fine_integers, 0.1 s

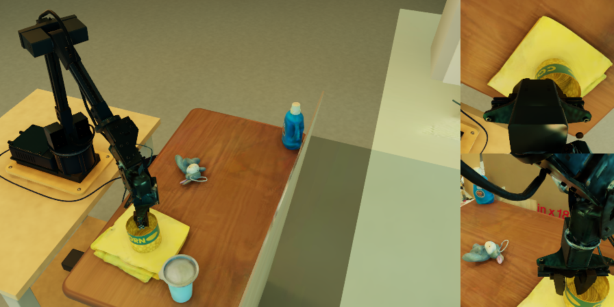R 243 -117 55, -1 3 -100, 50 -86 -3, 20. Camera 600 -584 730, -26 70 -67, 94 35 0
24327,-11662,5547,-30049,-8079,81,2009

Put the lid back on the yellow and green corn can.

24500,-11826,6778,-30176,-8004,11,2052
